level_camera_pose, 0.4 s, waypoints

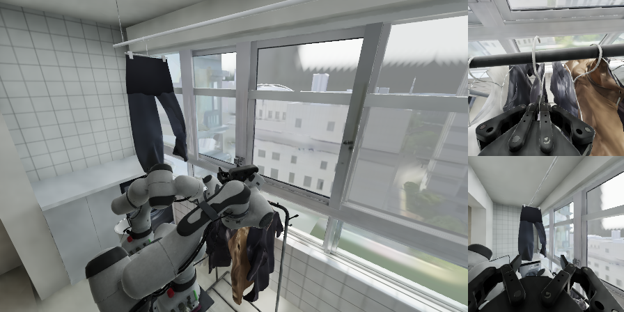R -24 382 862, -40 -17 90, 91 0 41, 88. L -18 852 1280, 43 78 45, 71 1 -70, 5. Camera 2101, 0 35 94, 100 -1 0
R494595465460483590591500541088 L496713570543578545571501430005

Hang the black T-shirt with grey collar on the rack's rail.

R494595466460483590592500540088 L500712571545577546571500430000
